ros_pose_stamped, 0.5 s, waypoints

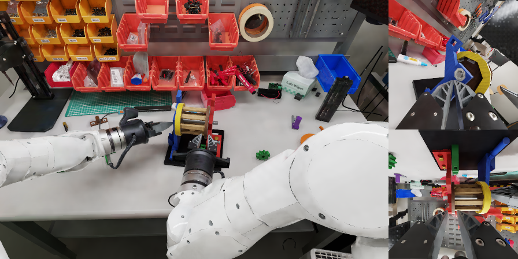R 512 52 172, 98 -5 -19, 5 100 1, 19. L 593 170 121, 58 -80 -16, -59 -55 59, 0. Camera 85 38 672, 67 7 -74, 10 -99 0
right_pose: {position: {x: 0.5122, y: 0.0520, z: 0.1724}, orientation: {x: 0.024, y: 0.770, z: -0.013, w: 0.637}}
right_gripper: {position: 0.0187}
left_pose: {position: {x: 0.5926, y: 0.1700, z: 0.1208}, orientation: {x: 0.753, y: -0.115, z: 0.455, w: 0.461}}
left_gripper: {position: 0.0000}

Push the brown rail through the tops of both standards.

right_pose: {position: {x: 0.5089, y: 0.0456, z: 0.1704}, orientation: {x: 0.035, y: 0.777, z: 0.016, w: 0.628}}
right_gripper: {position: 0.0342}
left_pose: {position: {x: 0.5922, y: 0.1698, z: 0.1208}, orientation: {x: 0.756, y: -0.118, z: 0.455, w: 0.456}}
